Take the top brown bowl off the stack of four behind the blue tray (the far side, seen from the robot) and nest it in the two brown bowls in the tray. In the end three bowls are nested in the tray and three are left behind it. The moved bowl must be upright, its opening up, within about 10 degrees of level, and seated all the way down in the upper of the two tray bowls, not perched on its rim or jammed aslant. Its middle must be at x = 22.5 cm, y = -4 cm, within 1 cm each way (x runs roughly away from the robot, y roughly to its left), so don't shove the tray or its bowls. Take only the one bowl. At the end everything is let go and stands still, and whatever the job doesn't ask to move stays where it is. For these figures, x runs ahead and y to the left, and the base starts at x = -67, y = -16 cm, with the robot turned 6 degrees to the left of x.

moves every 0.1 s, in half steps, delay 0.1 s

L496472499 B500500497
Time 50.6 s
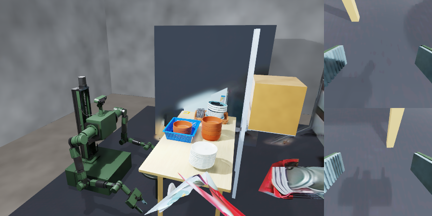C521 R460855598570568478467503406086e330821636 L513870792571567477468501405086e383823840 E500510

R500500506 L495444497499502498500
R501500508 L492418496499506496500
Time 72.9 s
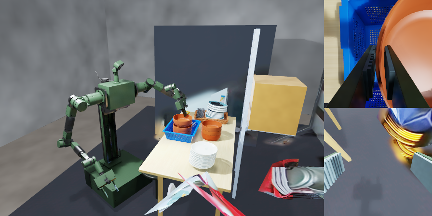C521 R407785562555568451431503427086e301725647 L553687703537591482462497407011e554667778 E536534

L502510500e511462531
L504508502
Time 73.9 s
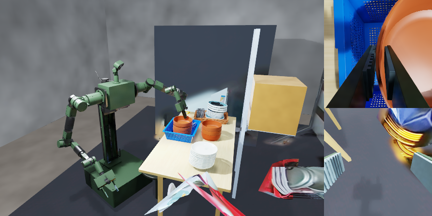C521 R407785562555568451431503427086e301725647 L553692703537591482462498407011e555662784 E536534

L500508500
L500508500
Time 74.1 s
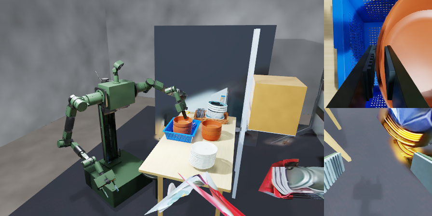C521 R407785562555568451431503427086e301725647 L553693703537591483462498407011e555663784 E536534

L500508500
L500506500
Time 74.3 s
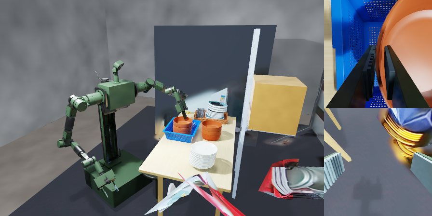C521 R407785562555568451431503427086e301725647 L553694703537591482462497407011e555663785 E536534

hold
hold
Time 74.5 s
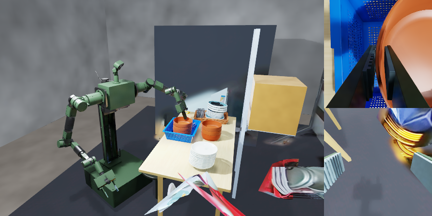C521 R407785562555568451431503427086e301725647 L553694703537591482463497407011e555664785 E536534

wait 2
L500500500500500500525
L500500500500500500525
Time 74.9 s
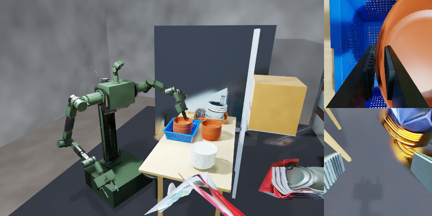C521 R407785562555568451431503427086e301725647 L553694703537591482463497407016e555664785 E536534

L500500500500500500514
hold
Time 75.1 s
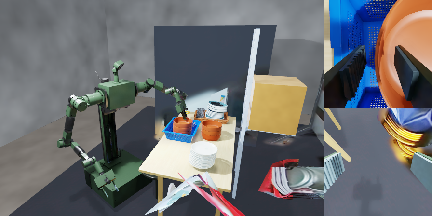C521 R407785562555568451431503427086e301725647 L553694703537591482462497407035e555664785 E536534

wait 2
L500486500
L500474500
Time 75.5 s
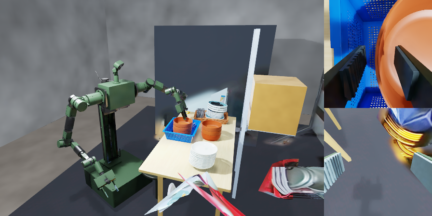C521 R407785562555568451431503427086e301725647 L553694703537591482462497407035e555663785 E536534

L500458500
L498448500
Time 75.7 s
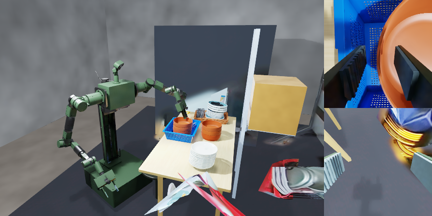C521 R407785562555568451431503427086e301725647 L553692704537591482462497407035e555662785 E536534

L486434504
L475424509
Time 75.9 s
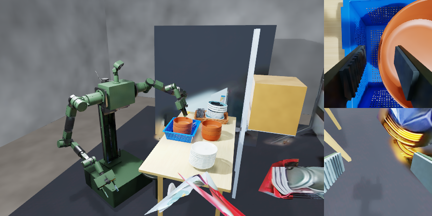C521 R407785562555568451431503427086e301725647 L553685704537591483463497407035e557658782 E536534

L465426514e514434484
L458432517e513428487
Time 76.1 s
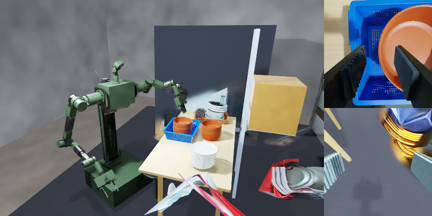C521 R407785562555568451431503427086e301725647 L549677705537591483463497407035e558653779 E536534

L463442514
L471452511
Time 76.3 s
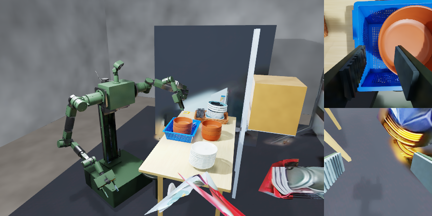C521 R407785562555568451431503427086e301725647 L546672707537591482463497407035e559647778 E536534

L485476506
L496494500
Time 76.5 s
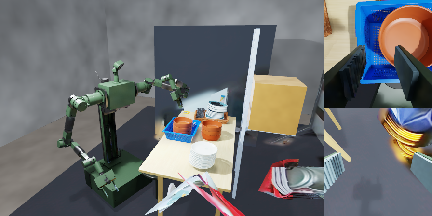C521 R407785562555568451431503427086e301725647 L542666708537591482463497407035e560643776 E536534

hold
hold
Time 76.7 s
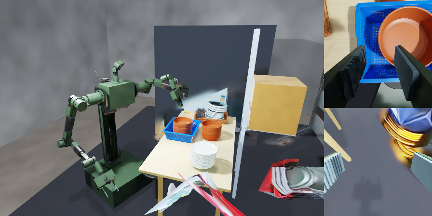C521 R407785562555568451431503427086e301725647 L542666708537591482463497407035e560642775 E536534

hold
hold
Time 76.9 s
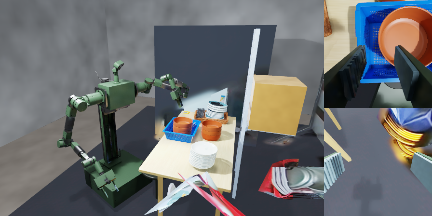C521 R407785562555568451431503427086e301725647 L542666708537591482463497407035e560642775 E536534

hold
hold
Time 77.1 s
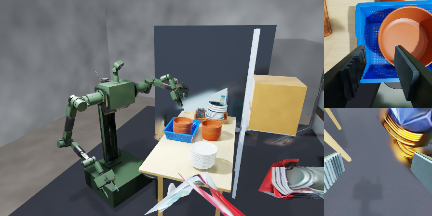C521 R407785562555568451431503427086e301725647 L542666708537591482463497407035e560642775 E536534

hold
hold
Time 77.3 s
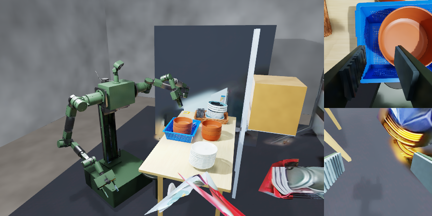C521 R407785562555568451431503427086e301725647 L542666708537591482463497407035e560642775 E536534

hold
hold
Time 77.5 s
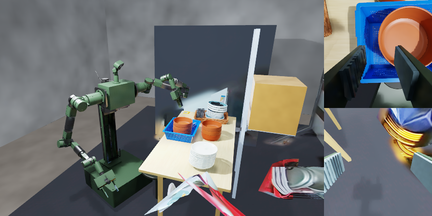C521 R407785562555568451431503427086e301725647 L542666708537591482463497407035e560642775 E536534

hold
hold
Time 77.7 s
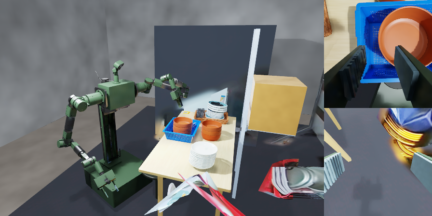C521 R407785562555568451431503427086e301725647 L542666708537591482463497407035e560642775 E536534

done
